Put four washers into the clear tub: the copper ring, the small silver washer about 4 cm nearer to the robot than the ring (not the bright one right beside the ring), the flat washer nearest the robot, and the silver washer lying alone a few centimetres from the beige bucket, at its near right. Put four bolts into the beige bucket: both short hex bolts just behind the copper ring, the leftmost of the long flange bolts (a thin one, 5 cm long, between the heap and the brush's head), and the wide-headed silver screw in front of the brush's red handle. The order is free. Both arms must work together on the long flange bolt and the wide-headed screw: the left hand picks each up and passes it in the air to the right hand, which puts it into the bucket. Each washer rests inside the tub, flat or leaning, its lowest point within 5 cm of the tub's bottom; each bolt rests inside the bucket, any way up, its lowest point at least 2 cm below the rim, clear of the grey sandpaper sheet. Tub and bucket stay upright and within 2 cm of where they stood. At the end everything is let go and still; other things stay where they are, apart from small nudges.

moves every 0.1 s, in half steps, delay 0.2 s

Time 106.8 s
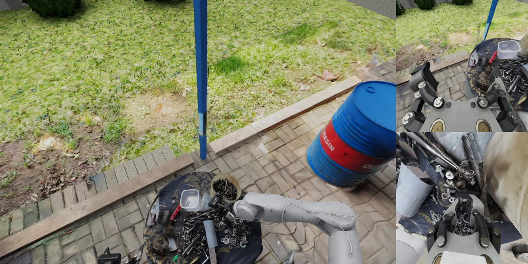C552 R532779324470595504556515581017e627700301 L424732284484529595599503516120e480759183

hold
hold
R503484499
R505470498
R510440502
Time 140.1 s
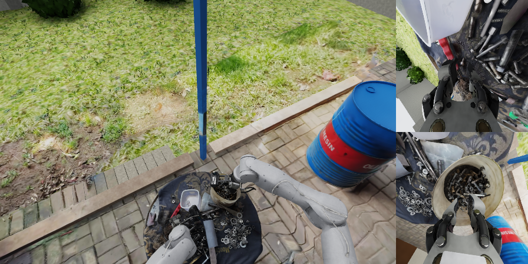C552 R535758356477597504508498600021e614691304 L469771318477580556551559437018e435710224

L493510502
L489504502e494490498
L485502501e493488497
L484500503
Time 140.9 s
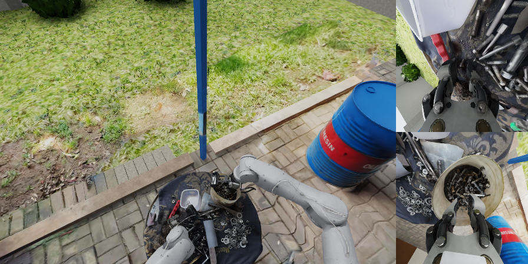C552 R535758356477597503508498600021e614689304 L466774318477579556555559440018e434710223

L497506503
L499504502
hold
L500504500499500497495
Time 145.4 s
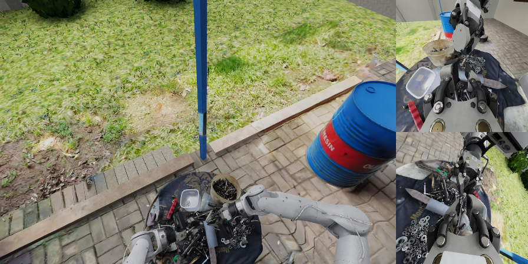C552 R503732307416550478451448570014e635700298 L499739308589515544544502410010e429715206

R489506496
R496502499
R500502500500500500495
R500502500500500500495
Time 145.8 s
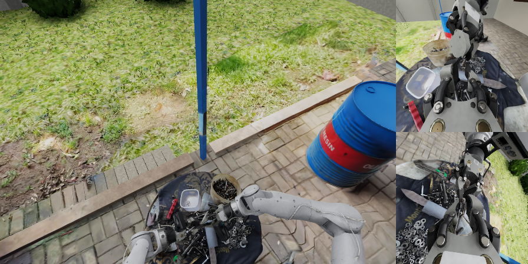C552 R501733306416550477450448569014e631701299 L499739308589515544544502410010e429715206

R500502500500500500495
R501502498500500500495
R500502500500500500495
hold
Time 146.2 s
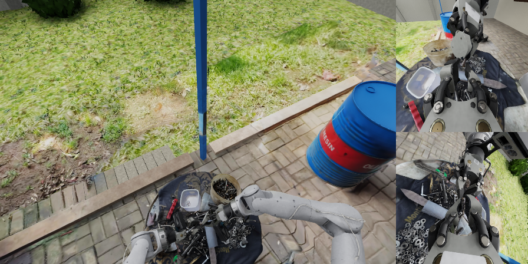C552 R501733306417550477450448569005e631701299 L499739308589515544544502410010e429715206

hold
hold
R500500500500500500506
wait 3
L501500498500500500514
L501500498500500500508
hold
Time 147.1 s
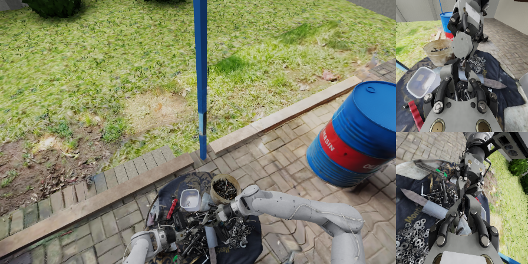C552 R501733306416550477450448569005e631701299 L499739308589515544544502410012e429715206

hold
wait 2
R514496507499502497500 L480502501496496505500
R527492514498506495500 L460504500491490512500
R545494540494518483500 L436514517479476528514
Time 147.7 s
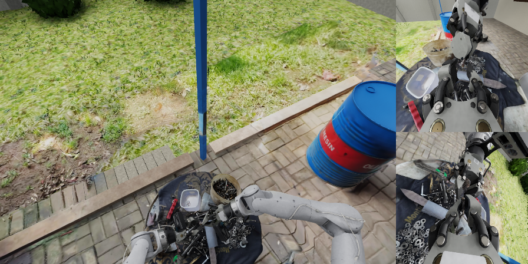C552 R501733306417551477450449570005e632700299 L498740307588517544544501410018e428713205

R554500556491528473500 L424526532468466541514
R563506579489538466500 L427528541464464544510
R569514590487542461500 L432532545464464544500
R569522600486546457500 L438534552464464544500
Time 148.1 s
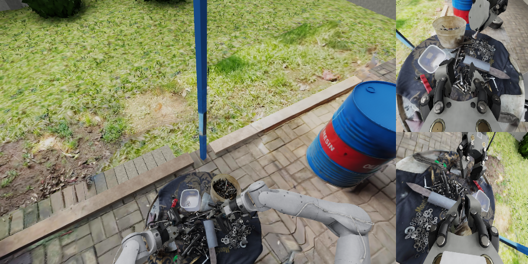C552 R511735316424564487456463582005e635696298 L483746312568548555564497423031e425706205

R566524603486546457500 L441534555466466545500
R560530597486546457500 L443536556466464545500
R556536596484546456500 L445540556464464544500
R547546586486542458500 L454542549468468541500
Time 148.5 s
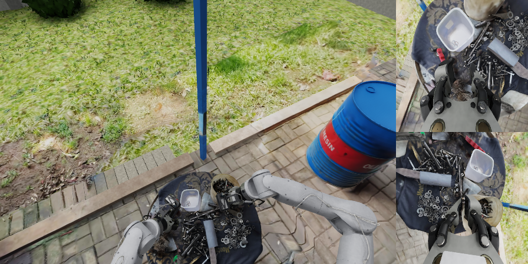C552 R526742336446584501478485596005e632689299 L468754321531580551583503444031e428700216

R541552579487540461500 L457542546471470538500
R525556554490530471500 L474534531480480525500
R512556536492522480500 L489526519491490512500
R503550514495510490500 L493514508496496505500e512510513
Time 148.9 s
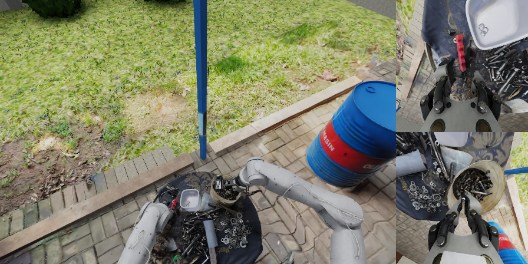C552 R536752352471596504504497600005e622687303 L460761328501593536590515460031e436698231

R498538506498502495500 L497506501
R497518501
R498506499
hold
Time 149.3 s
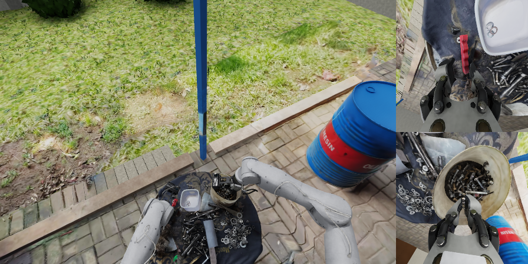C552 R536759354477597503508499600005e617689304 L459763329498594535591517461031e439698234

hold
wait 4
R500500500500500500519
R500500500500500500519
R500500500500500500514
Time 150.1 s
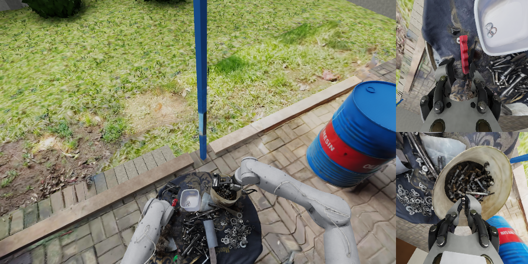C552 R536760354477597503508499600008e616689304 L459763329498594535591516461031e439699234

hold
hold
hold
hold
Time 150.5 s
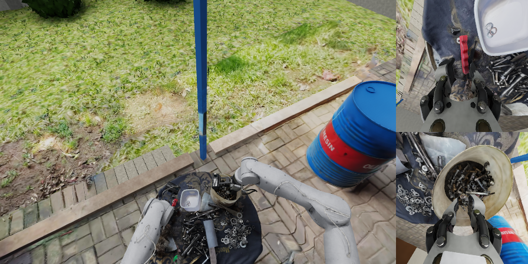C552 R537760354477597503508499600021e616689304 L459763329498594535591516461031e439699234

R503480499 L502512501
R504462500 L502524501
R516426502504512508500 L502534501
R530404505507522515500 L501538498
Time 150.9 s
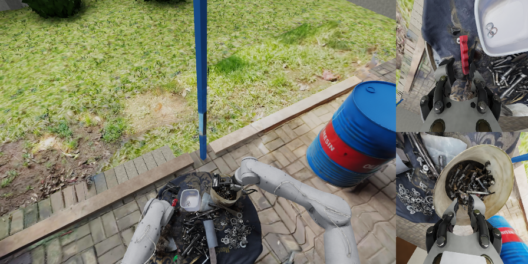C552 R537757353477597502508499600021e619688303 L460765329498594535591517461031e439699234

R565406509512540526500 L503536497
R589420512515554533500 L506532496
R613454512515554533500 L513522494
R616476509516552532500 L519512490
